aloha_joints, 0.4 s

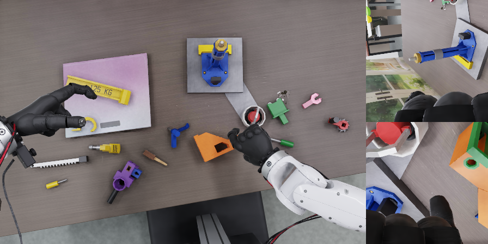R joints -72 -30 27 -123 -62 18 28, 350 -126 93, -7 27 -96, -97 -25 0, 53, tips -4 -108 201, 3 -179 198, -3 -123 118, 10 -123 107, 23 -120 99. L joints 34 -16 -35 -87 -51 11 -54, 450 239 387, -28 -96 -6, 66 -15 -74, 74, tips -51 97 200, -42 187 201, -27 122 116, -12 121 111, 6 120 104. Camera 347 50 1167, 8 -1 -100, -16 -99 0
[0.590, -0.282, -0.608, -1.527, -0.883, 0.185, -0.947, 0.81, -0.051, 0.097, 0.200, -0.042, 0.187, 0.201, -0.027, 0.122, 0.116, -0.012, 0.121, 0.111, 0.006, 0.120, 0.104, -1.257, -0.531, 0.471, -2.143, -1.088, 0.317, 0.484, 0.57, -0.004, -0.108, 0.201, 0.003, -0.179, 0.198, -0.003, -0.123, 0.118, 0.010, -0.123, 0.107, 0.023, -0.120, 0.099]

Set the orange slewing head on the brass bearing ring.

[0.590, -0.282, -0.608, -1.527, -0.883, 0.185, -0.947, 0.82, -0.050, 0.097, 0.200, -0.041, 0.186, 0.201, -0.027, 0.122, 0.116, -0.012, 0.121, 0.111, 0.006, 0.120, 0.104, -1.264, -0.565, 0.436, -2.144, -1.149, 0.343, 0.527, 0.59, -0.004, -0.108, 0.201, 0.004, -0.179, 0.198, -0.003, -0.123, 0.118, 0.010, -0.123, 0.107, 0.024, -0.120, 0.099]
